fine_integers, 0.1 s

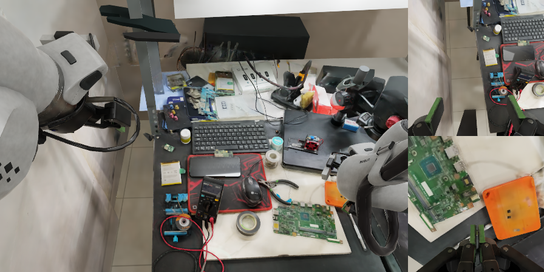R 352 -381 60, 0 0 -100, 86 -52 0, 7. L 346 231 402, 48 -2 -88, 1 -100 3, 91. Camera 0 29 795, 64 0 -77, 1 -100 1
35246,-38139,6018,-27344,-15442,-17,691,34553,23119,40194,30182,237,7709,9061

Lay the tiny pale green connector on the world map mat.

35008,-41213,6009,-26082,-17415,63,43,34553,23120,40193,30182,238,7709,9063
